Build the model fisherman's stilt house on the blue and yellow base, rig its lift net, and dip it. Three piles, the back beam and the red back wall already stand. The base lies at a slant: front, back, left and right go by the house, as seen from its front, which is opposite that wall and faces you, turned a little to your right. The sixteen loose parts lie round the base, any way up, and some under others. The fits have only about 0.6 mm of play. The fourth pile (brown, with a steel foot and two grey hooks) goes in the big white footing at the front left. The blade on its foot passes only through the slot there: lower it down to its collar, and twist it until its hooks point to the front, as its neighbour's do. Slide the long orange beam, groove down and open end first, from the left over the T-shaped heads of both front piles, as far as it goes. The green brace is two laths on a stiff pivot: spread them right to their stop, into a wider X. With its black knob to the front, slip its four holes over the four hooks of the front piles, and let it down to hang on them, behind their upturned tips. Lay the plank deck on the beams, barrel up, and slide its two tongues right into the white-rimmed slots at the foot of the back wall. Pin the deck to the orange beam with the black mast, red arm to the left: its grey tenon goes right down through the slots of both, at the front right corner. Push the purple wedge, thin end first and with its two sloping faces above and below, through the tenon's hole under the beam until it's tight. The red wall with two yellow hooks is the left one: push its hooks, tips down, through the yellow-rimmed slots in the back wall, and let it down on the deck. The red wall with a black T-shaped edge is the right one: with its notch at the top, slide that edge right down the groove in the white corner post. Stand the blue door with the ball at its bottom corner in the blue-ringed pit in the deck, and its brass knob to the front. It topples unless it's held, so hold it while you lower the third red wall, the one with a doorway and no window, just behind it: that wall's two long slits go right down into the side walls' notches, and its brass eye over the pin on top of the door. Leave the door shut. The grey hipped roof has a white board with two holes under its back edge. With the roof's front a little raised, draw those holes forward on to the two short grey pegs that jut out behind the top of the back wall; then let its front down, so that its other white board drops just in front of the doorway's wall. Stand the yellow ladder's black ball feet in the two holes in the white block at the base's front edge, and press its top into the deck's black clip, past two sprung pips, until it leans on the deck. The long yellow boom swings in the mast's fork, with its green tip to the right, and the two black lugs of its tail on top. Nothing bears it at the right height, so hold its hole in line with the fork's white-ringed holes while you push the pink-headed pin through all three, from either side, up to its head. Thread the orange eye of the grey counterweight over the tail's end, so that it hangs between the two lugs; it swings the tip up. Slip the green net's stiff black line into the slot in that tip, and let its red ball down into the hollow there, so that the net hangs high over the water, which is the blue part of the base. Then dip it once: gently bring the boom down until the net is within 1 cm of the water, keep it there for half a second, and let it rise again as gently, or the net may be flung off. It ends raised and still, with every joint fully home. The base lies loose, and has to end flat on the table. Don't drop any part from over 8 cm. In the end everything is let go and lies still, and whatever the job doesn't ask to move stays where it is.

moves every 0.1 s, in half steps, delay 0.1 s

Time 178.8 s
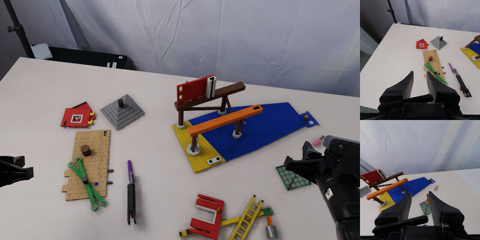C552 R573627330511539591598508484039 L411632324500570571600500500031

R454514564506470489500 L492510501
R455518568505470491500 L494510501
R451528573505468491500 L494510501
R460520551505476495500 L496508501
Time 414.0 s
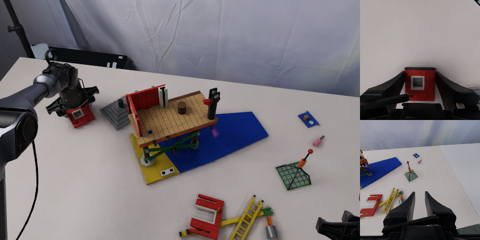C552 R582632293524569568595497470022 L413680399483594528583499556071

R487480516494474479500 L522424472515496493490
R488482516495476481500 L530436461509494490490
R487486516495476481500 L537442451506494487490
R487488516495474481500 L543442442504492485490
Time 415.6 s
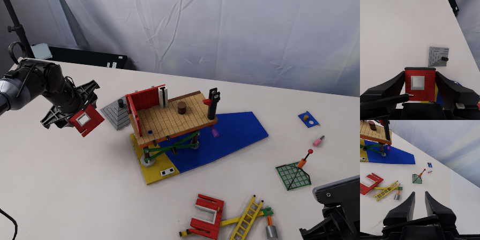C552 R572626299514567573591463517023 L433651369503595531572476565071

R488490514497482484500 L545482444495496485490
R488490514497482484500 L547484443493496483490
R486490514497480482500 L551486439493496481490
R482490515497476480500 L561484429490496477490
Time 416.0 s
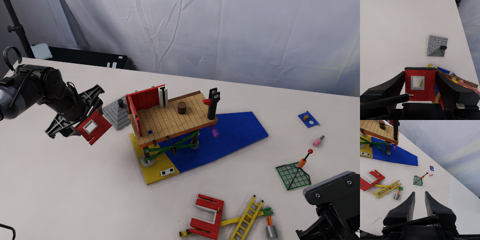C552 R569625301511567573586456527023 L441648360511595528568472568071

R488492512497482484500 L548488445493496483490
R488490512497482484500 L550490447491496481490
R484490515497480482500 L555490442489494480490
R480490515499476480500 L566490432486494476490
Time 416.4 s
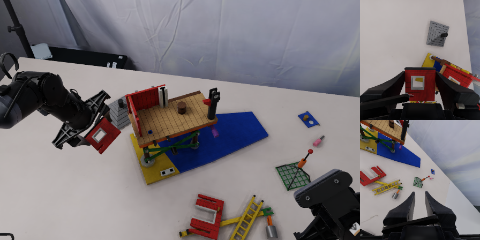C552 R566624302508567574579450537023 L449646351520595525564468570071

R486492512497482484500 L552492445489496482490
R486492512499482482500 L554492446487496482490
R482490513499478480500 L560494445484494478490
R478490516499476480500 L569494438480494475490
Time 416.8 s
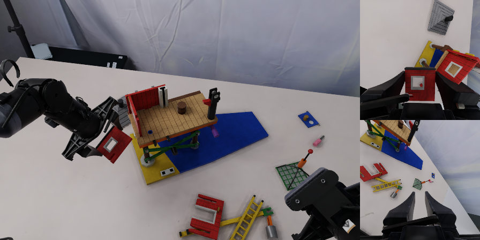C552 R563623303506567574569444545023 L458644343530594519558467574071

R476490516498474478500 L575494437475490474490
R472490517500472476500 L579496438473490474490
R476490516500474478500 L566496448478490477490
R472490517500472476500 L569500454474486476490
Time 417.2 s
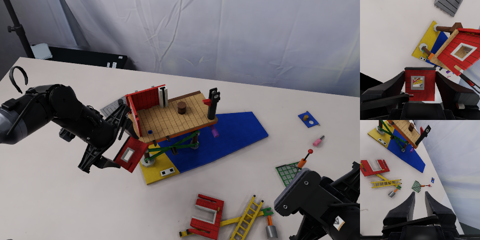C552 R559623305502567574556437555023 L470644334542590510550468580071

R468488517501468471500 L574504455469484475490
R476490514500476478500 L556506468477486482490
R474490516502476477500 L554510473473484484490
R468490517502472475500 L559514474469480483490
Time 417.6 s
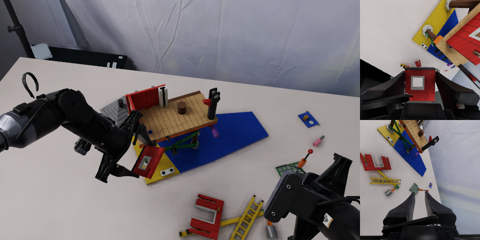C552 R554622306499567575539431562023 L480643328552585501541474588071

R458490517503464469500 L564516473464476482490
R456490517505462467500 L566514473462472480490
R454490518505462467500 L558514472461470482490
R452490518505462469500 L550514469459470485490
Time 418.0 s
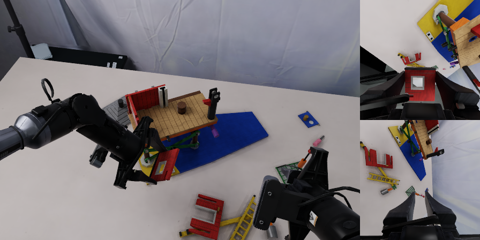C552 R549621307496566575519427566023 L488644325559580494530485594071

R450492516505462469500 L537512469463474486490
R448492515507462468500 L529508469468478489490
R447494513507462468500 L518506477479486493490
R445494513509464468500 L510506486488492498490
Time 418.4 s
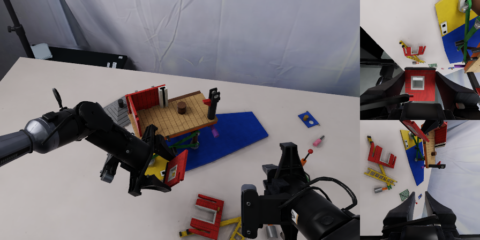C552 R541621309490566575493425566023 L495645320567573488515502599071

R443496511509464468500 L505508493494496499490
R443496510509464468500 L503508493
R440498508511462468500 L501510494
R438500506511462470500 L501510494
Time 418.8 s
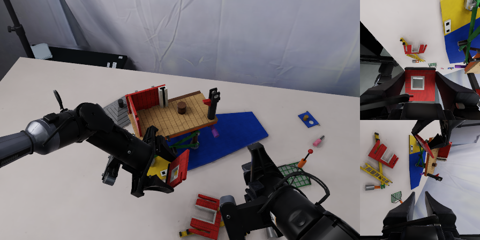C552 R533621310486565575467426559023 L496645320569571488512505599071

R436502503511462470500 L501508496
R435504501511462470500 L501504496
R433506499511462470500
R433506497511462470500
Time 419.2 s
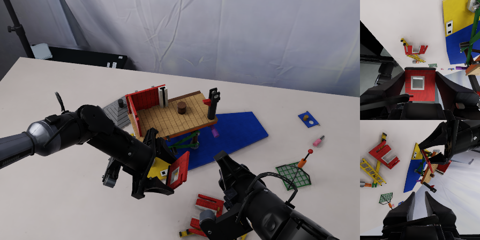C552 R523623310481565574444431546023 L496646319569572487512506599071

R430510495511462470500
R432514493512462472500
R451510496511474480500
R457510497509478482500
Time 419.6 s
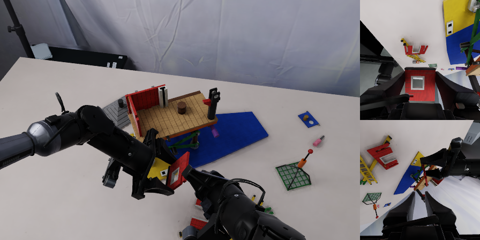C552 R513625308476565572426440529023 L496646319569572487512507599071

R461514496507480483500
R463518496505482483500
R471512499506486487500
R479510506505490491500
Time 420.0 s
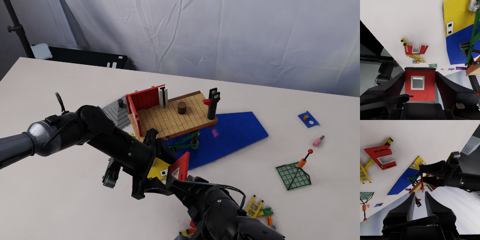C552 R507628307473565571418446519023 L496646319569572487512507599071

R484510513503494493500
R486512514503496495500
R488512516
R491512518
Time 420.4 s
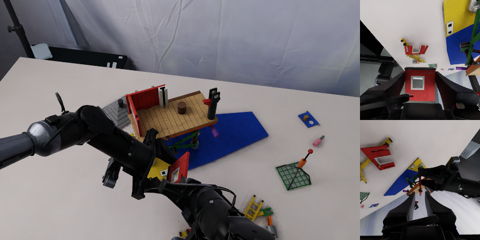C552 R504630308471565570416448514023 L496646319569572487511507599071

R493514517
R496514513
R500510510
R501508506
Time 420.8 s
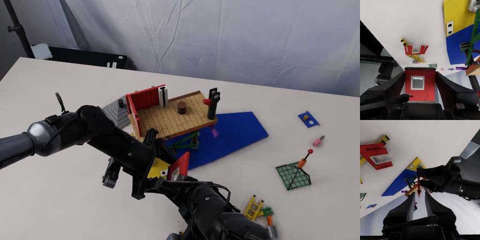C552 R502631309471564571416448512023 L496646319569572487511507599071

R501508506
R501508506
R501508504
R503506504
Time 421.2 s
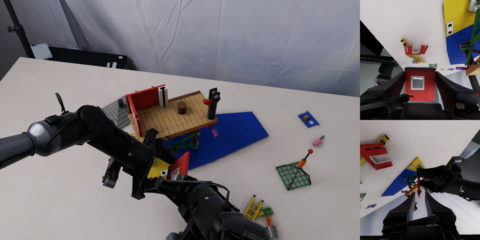C552 R502631310471564571416448513023 L496646319569572487511507599071

hold
hold
hold
hold
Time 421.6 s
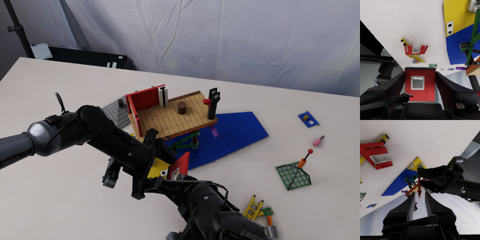C552 R503632310472564571415449513023 L496646319569572487511507599071

hold
R497506509500498498500
R495514519
R491518522499498496500
R489514520
R489510518
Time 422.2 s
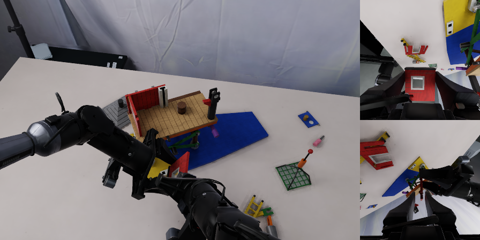C552 R503635313473566570414450514023 L496646319569572487511507599071

R490500514
R488498512
R488498512
R488500514
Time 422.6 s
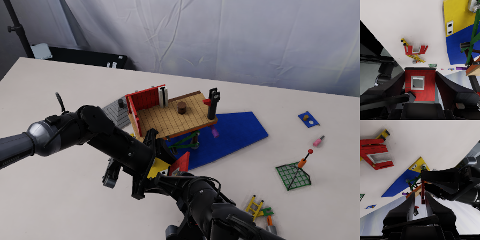C552 R502637315474566570413452513023 L496646319569572487511507599071

R487500516
R488496512
R489492508
R491488506
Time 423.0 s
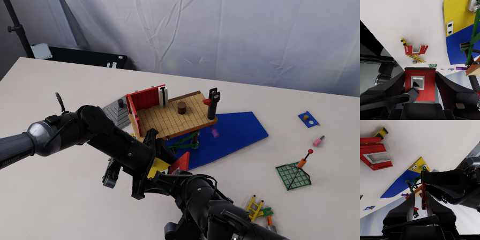C552 R502639316474566570413452513023 L496646319569572487511507599071

R492488503
R492488503
R492488503
R492490503
R494492503
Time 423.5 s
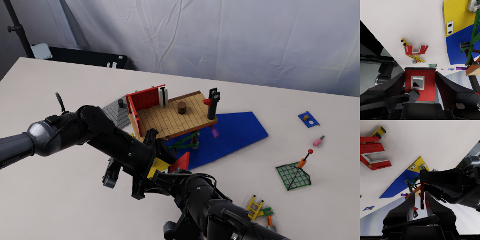C552 R501639317473566570414451513023 L496646319569572487511507599071

R498496500
hold
hold
hold
R500500500500498500477
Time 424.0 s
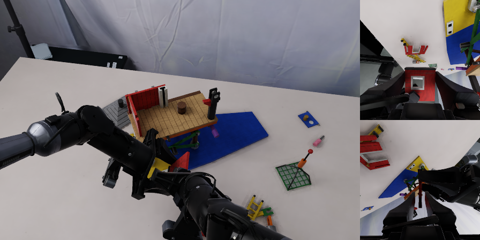C552 R500638317473565571414450513023 L496646319569572487511507599071

R500500500500498500477
R500500500500500500490
hold
hold
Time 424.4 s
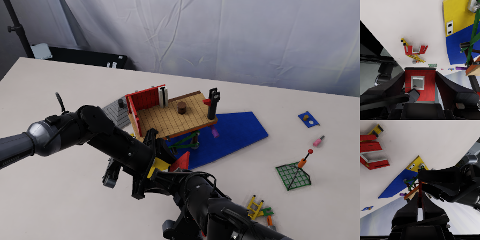C552 R500638317472565571414450512006 L496646319569571487511507599071

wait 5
L500500500500500500518
L500500500500500500518
L500500500500500500514
L502502500
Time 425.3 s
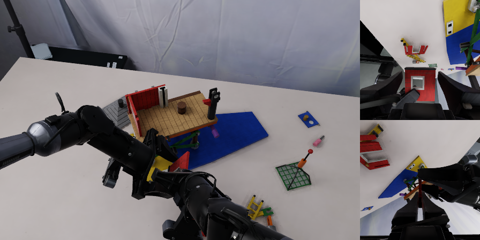C552 R500638317472565571414450512006 L496646319569572487511507599085

L481482505
L459462511
R501496508495508507496 L436456517511502502500
R501490516492518513496 L423456523521506505500
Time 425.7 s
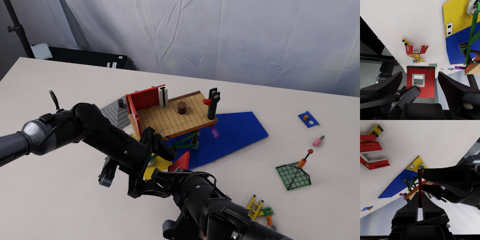C552 R500638317472565571414450512006 L495645319569571487511508599087

R498484525489526522496 L417466526534512507500
R499482533488534528496 L415478524540518510500
R500480536487536531496 L416488520544522511500
R500480536487538533496 L417494516545522513500
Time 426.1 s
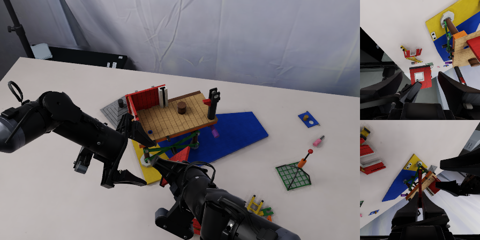C552 R499635321474565571423442525006 L481638324567574496516491598087

R500480536487538533496 L421496511543522515500
R502480536487538533496 L425498510543522515500
R502480536485536533496 L426500508543522517500
R502480536486536535496 L428500508541522517500
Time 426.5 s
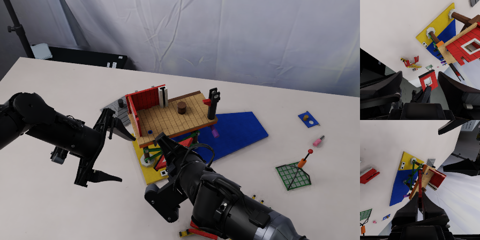C552 R498631326476565572441432543006 L469637326562578507528470591087

R500480535486536535496 L428500508542522519500
R500482535486536535496 L430500508542524521500
R500482535486536535496 L432502507540524524500
R500482535486536535496 L434502505540524524500
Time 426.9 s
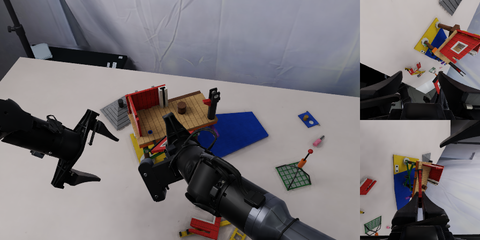C552 R498628332478566572464426557006 L458636326556581516542455579087

R500482535487534535496 L434502507541522526500
R502482534487534535496 L434502507541522526500
R502484534486534537496 L437502509539522528500
R500484535486534537496 L436502507537520530500
